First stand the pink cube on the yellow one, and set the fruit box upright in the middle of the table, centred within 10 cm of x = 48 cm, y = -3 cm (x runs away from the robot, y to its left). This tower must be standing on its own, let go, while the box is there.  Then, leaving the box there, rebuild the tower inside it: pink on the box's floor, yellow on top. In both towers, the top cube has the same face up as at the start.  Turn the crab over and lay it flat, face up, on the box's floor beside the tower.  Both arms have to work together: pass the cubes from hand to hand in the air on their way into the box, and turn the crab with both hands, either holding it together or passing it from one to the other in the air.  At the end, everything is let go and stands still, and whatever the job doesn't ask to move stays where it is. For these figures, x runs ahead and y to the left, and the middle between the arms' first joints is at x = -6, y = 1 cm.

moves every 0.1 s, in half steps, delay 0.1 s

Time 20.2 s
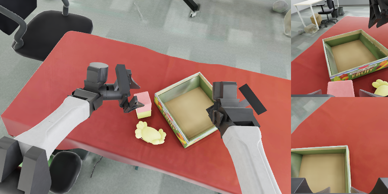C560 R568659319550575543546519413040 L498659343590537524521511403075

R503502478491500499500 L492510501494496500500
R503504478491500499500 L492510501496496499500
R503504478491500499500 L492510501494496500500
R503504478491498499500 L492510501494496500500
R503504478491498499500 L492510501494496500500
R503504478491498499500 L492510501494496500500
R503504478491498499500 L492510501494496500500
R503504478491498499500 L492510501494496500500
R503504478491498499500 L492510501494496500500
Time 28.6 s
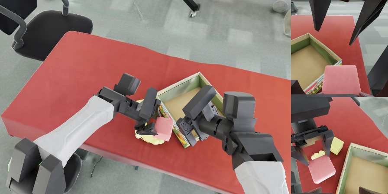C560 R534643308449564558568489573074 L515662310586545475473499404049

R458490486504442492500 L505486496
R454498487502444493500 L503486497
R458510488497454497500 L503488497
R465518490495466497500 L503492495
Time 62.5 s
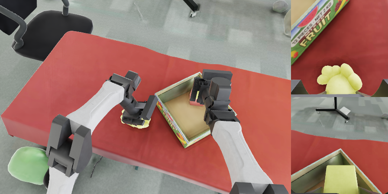C560 R561668353510548587599500488072 L493691330546587479461498408044

R500506500 L498500501500500500460
R499508498 L499500503502500499460
R499510498
R499508498
R499508498
R499498496500500500500 L501488502
R499490496503500501500 L503478501506500498490
R498470494506500500500 L509448501513502494490
R498448492511500501500 L515420501518504492490
R497422490515500501500 L523390501521502487490
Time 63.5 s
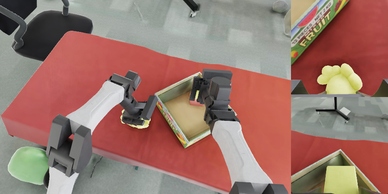C560 R561668353510547587599500488074 L493691330546587480461499408044

R498398486520500502500 L532368500524500482490
R494380481521498506500 L532376496510494480490
R493378477522498510500 L537392490498488480490
R491402471518496517500 L537418484481480479490
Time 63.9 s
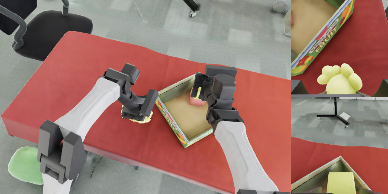C560 R561657353510541590599502488074 L496677332552584487462509408044

R489430466512496524500 L532442475466474479490
R483462461505492534500 L528466470456472480490
R487482458500492540500 L527484466448470483490
R487490454499492544500 L521490468445470484490
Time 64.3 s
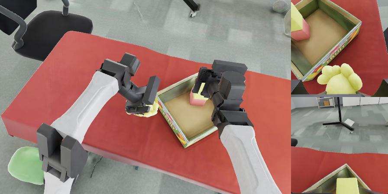C560 R558647351504536593599513491074 L502667331563576485472504404044

R485490452498492547500 L521484472444468482490
R478484452501490548500 L522474476448468481490
R473474456503490549500 L524470476447468479490
R473470456505490549500 L528468474447468479490
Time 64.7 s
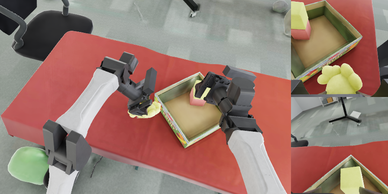C560 R557650345494540592594534492074 L504666329571567478486483402044

R474466458507490548500 L531470478449468478490
R475466460507490548500 L532472483449468478490
R477466459507490548500 L529472485451468478490
R477466459507488548500 L530458488455468477490
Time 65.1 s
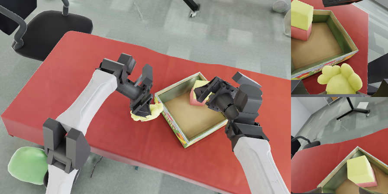C560 R554650340482538591583555493074 L507665326580554475499459409044

R476466457507488548500 L529446493459468475490
R476464457507490548500 L532428496464468474490
R475462455507490548500 L535420499468470472490
R475460455509490548500 L534420500468470470490
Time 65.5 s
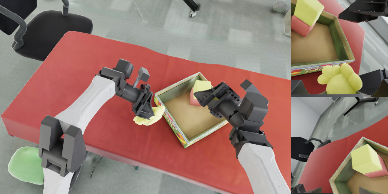C560 R551651335471534590569573495074 L510666324587543476510437423044

R476460457509490548500 L534424502466470471490
R478460457509490548500 L532428502466468471490
R478460457509490548500 L531428505466468473490
R477458455508490546500 L533424504468470470490
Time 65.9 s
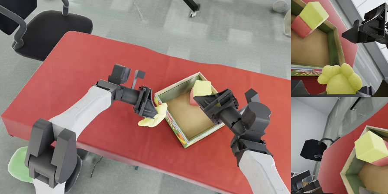C560 R548651331462527588550587495074 L514663322594530484515421441044

R479456454510490545500 L533416506469470470490
R479454454510490545500 L535414504469470470490
R481454454511490547500 L532414502468470470490
R478456457510488543500 L532414502468468472490
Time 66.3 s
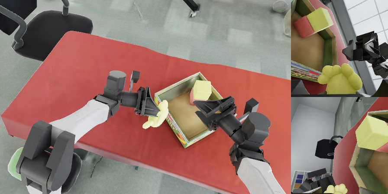C560 R545651326454518587529596495074 L516660322598518494515409462044

R474458458511488541500 L533416498468466472490
R466464460509486535500 L532418496468466472490
R463474463507486529500 L530420497468468472490
R470484472505490522500 L523426501478474478490
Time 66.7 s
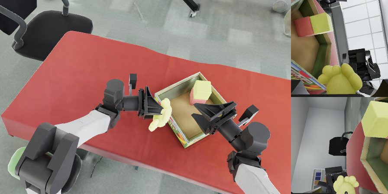C560 R542646321448506585510599499074 L520657321599510506511402483044

R469492476503490516500 L517430501483476480490
R471500480502490512500 L513436500488480483490
R472506479499490509500 L510442497489482485490
R475510481498492507500 L509448495491484486490
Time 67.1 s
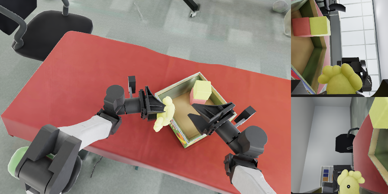C560 R538643320445500584502600502074 L523653322599505515506400495044

R477510482497492505500 L508454493492486488490
R476510483497494503500 L508454493494488487490
R478512484497494503500 L508456493496490489490
R482512485497494503500 L505456494499492490490
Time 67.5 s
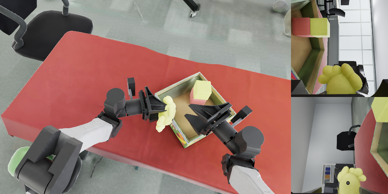C560 R535643319443499582501600502074 L524652322598504520503400502044

R489512487 L504460492501494491490
R494512487 L502460493504496492490
R494514487 L501462491505496494490
R494514487 L501464491505498494490
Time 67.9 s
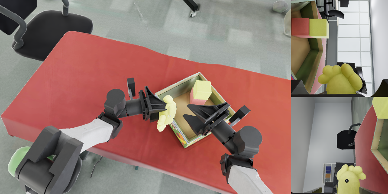C560 R534643319442499582500600501074 L524651322598503521502400503044

R494512487 L501464491505498494490
R494512487 L501464491505498494490
R494512487 L501464491505498494490
R496512487 L501464491505498494490
R496512487 L501468491505498494490
R496510489 L502478493
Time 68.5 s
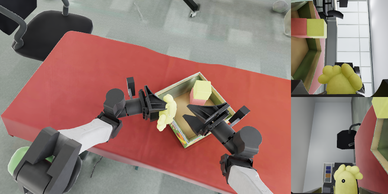C560 R534643319442499581500600501074 L524648322598501522501400502044

R496510489 L503494495
R497508490 L502504499
R497510490 L500508500
R497508490 L500506500
